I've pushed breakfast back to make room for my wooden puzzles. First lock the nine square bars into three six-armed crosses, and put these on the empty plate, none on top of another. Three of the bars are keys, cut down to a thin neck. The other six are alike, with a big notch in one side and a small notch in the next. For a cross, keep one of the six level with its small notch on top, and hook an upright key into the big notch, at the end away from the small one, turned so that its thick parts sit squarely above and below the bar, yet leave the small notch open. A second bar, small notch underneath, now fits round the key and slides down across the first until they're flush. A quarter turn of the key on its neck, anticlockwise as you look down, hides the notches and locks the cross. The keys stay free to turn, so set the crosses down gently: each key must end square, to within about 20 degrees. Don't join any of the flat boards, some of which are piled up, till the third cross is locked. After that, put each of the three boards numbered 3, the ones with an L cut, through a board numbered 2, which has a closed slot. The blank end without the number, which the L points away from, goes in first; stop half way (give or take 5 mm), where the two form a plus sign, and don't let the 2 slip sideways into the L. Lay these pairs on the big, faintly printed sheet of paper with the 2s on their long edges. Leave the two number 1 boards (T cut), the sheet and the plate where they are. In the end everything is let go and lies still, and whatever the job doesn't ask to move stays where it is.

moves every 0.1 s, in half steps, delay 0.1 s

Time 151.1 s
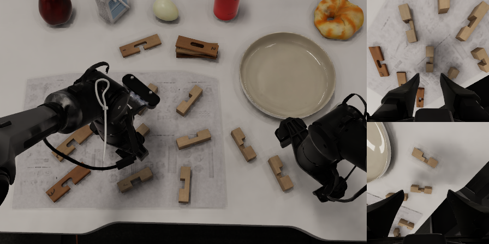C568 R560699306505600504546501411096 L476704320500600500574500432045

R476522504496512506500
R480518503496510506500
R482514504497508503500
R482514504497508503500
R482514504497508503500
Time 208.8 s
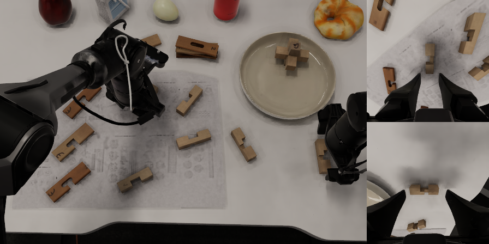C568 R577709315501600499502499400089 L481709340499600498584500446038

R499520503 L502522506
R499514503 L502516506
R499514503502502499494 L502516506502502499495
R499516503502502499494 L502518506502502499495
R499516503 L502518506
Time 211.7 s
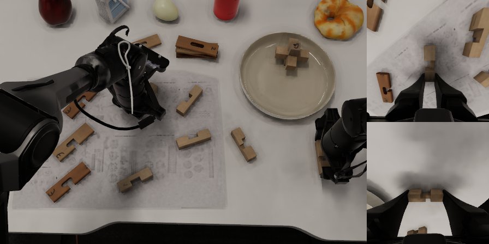C568 R577714315501600500501500400069 L482710341501600502583500444018

R500496500500500500488 L537450497534516483490
R500486500500500500488 L551470499539518480490
R501478502500500500488 L560478502541520477490
R489452500504498505490 L566482500536520476490
R477428495505498509490 L565482498534520475490
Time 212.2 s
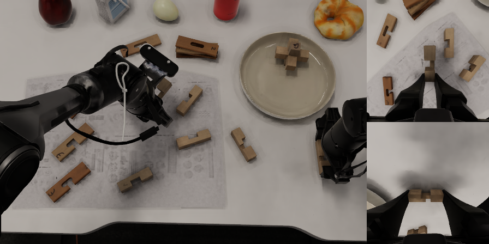C568 R577712315500600500501500400069 L490706339514596523575505434018

R473428495506498511490 L554482498527516480490
R456432490504496518490 L553482494525516480490
R440436487504494524490 L554482491523518481490
R429436485506492528490 L557482488524518479490
R446452492503494520490 L542482492518514485490
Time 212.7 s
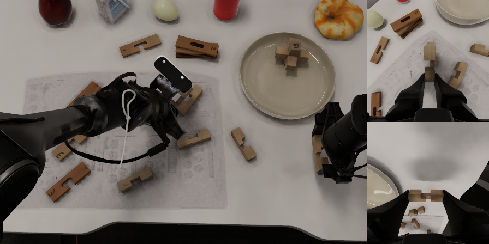C568 R570700313491600504503504400069 L499706338528590534569506428018

R445456488501494521490 L543480489517514483490
R437452484501492525490 L547480483519516481490
R424446483501490532490 L556480478520518478490
R443456489500492523490 L543478485515512482490
R440456487500490523490 L545478482512512479490
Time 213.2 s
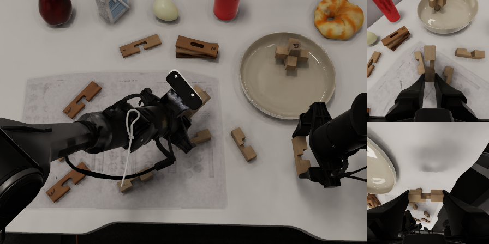C568 R557692309474597503507505400069 L508705334542581541561508421018

R433452484499488528490 L547478472513516476490
R425448480499486532490 L556478465514518474490
R420444478496486536490 L561478457514522474490
R418442474496484536490 L562476453515522471490
R426446478495486534490 L554480455512520474490
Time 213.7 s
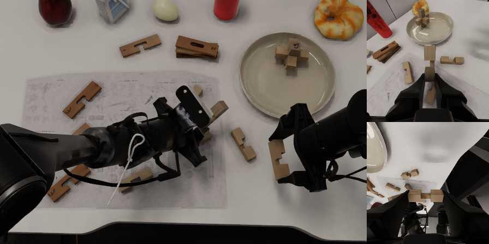C568 R546685305459591498513504401069 L516702328556572541553507416018

R425448476494484536490 L555482446511522473490
R422446473491484539490 L556480437511524471490
R434454477492486532490 L547482447508522476490
R452478483490490525490 L546480443508522474490
R467498491490494520490 L542480445506520475490
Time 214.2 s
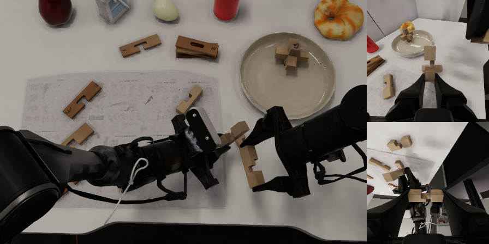C568 R532677300440579488521502402069 L527699317575556536541504409018

R475506494490496519490 L539480443506520475490
R481504494492496513490 L528484458504514482490
R490508495494498508490 L523486464503512484490
R497510497496498506490 L520488467501510485490
R500512500 L520488467501510485490
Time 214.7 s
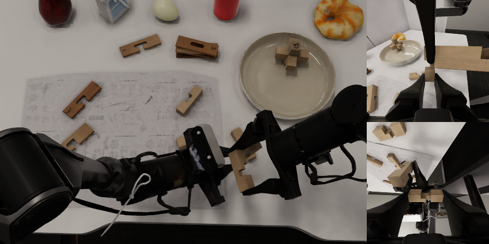C568 R529680299436575483524499403069 L532697309584545530532502405018

R501512502 L519490470500510487490
R499508504 L517490475500510489490
R499508504 L515490476500508489490
R500508506 L513492476500508489490
R500508506 L513492476499506490490
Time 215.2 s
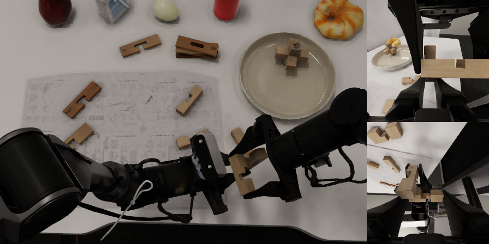C568 R530683298436575482525498403069 L535696305588540526528501404018

R498506507 L512492481499506492490
R498502507 L507494485500504494490
R498498507 L505496490
R498496505 L504496492
R498496505 L504496492
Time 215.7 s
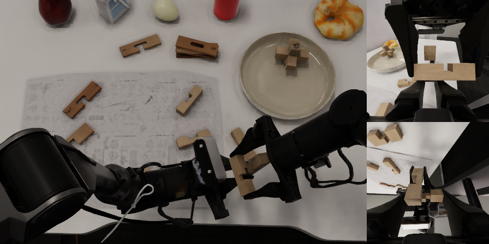C568 R530684298436575482525498403069 L536696303590537524526500403018

R498496505 L504496492
R498496505 L502496495
L501498497
hold
hold
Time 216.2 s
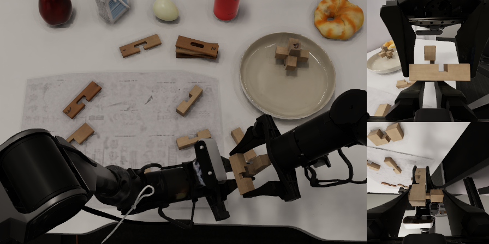C568 R530684299435574482524498403069 L536695303590536523525500403018

hold
R506508500501500502490
R513516502501498504490
R518520502
R520520501
R517510500
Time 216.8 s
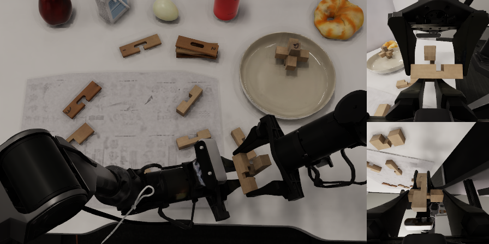C568 R532687300434573483524499403069 L536695303590536523525500403018

R513502500
R511492500
R513488502
R509488501501498496490
R507490502503498490490
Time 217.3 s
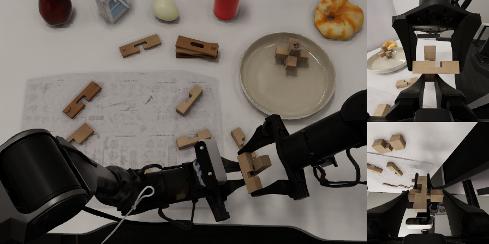C568 R534686300433572482524499403069 L536695302590536523525500403018

R504492501507498478490
R505494502511498466490
R506496504514500457490
R508496506515500454490
R506500511516502460490
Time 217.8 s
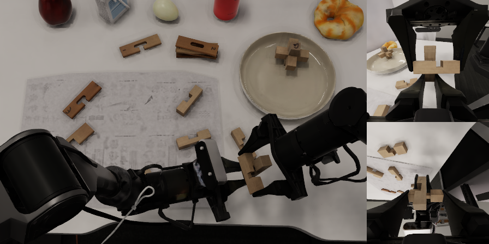C568 R534686300447584484526498403069 L537695302591535523525500403018

R505502513514502467490
R507504513511502477490
R507506514510502486490
R514508516506500494490
R522512520505500496490
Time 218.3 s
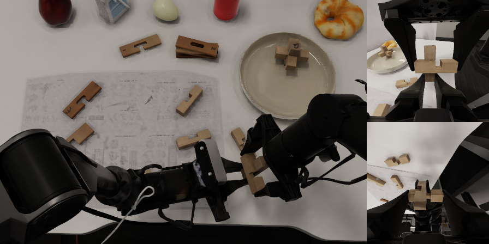C568 R536687300464593489525498403069 L536696302590536523525500403018

R521512516506498494490
R517510513507498489490
R511508507503498497490
R508506506500500506490
R507506495500500506490
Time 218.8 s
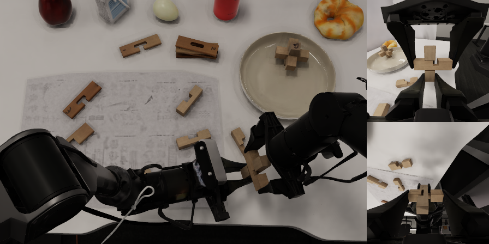C568 R538688302464593490525499403069 L536696302590537523525500403018

R509506488499500504490 L502496499
R507504485 L502496499
R507502483 L502496499
R508500480502498493490 L503496501
R505500479501498491490 L503496501
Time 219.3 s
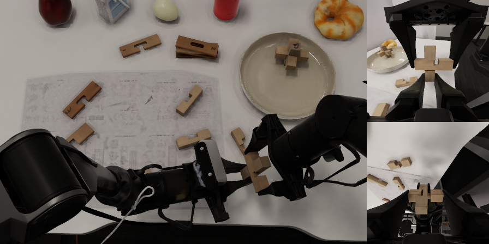C568 R538689301461592491524500403069 L536696302590537523524500403018

R507502485501500491490 L501496502
R509502488 L501498504
R505502496 L501498504
R504502501 L501498502
R504502501
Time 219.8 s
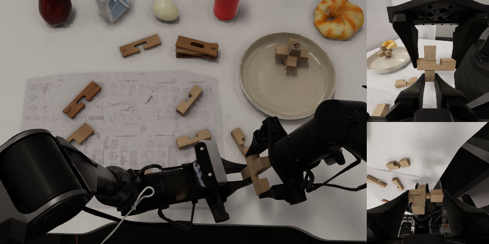C568 R538689300463593491524500403069 L536696302590537522524500403018

R504500499
R504500499
R504502499
R504502501
R504502499
R504500499
R504502499
R504502499
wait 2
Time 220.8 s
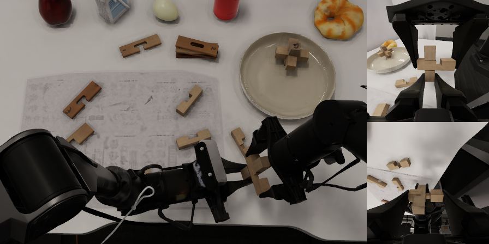C568 R538689300464593492524501403069 L536696302590536523524500403019

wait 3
R499498498
R495496498
R496496499500498500514
R497496499498500501514
R498494501499500503513
R497490503
R507462508
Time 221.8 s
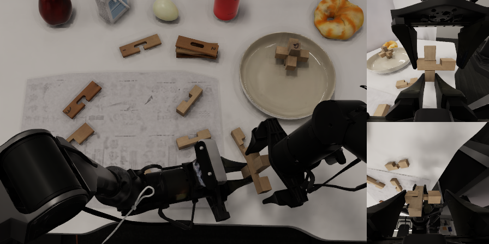C568 R539689299466594490526499403084 L536695302591535523525499403019

R517436513
R515436514
R510446511507496502500 L474490488
R503456509509488501500 L450476480
R502458512511484500500 L430468470
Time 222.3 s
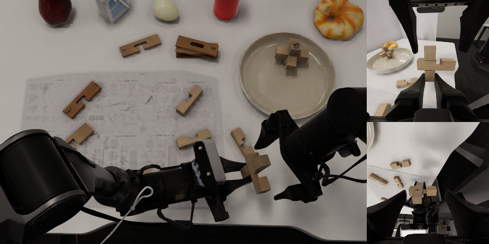C568 R542681300467594489528499404085 L535694302590535524525500403019

R497464514515478499500 L424464466
R492470513516474498500 L425462461
R490476514516472498500 L426462460
R484480514515472499500 L426462459
R480484516515470499500 L426466459
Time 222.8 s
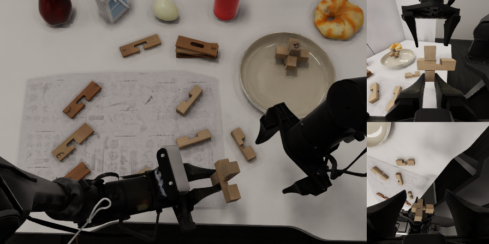C568 R543676302473596491545504411085 L519684295591534524526500403019

R478488516515470499500 L426470459
R473494520516466497500 L449484469
R466498525518462496500 L472498480
R459504527520458495500 L488508490
R456508531522458496500 L493508492
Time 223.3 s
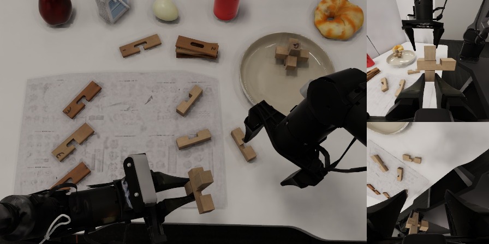C568 R539677304480598493566508425085 L510678291591534524525500403019

R451512535522458496505 L493508492
R446514540523458498505 L493510492
R443518542523456498500 L495508493
R443520542523456498500 L497504497
R440524540525456498500
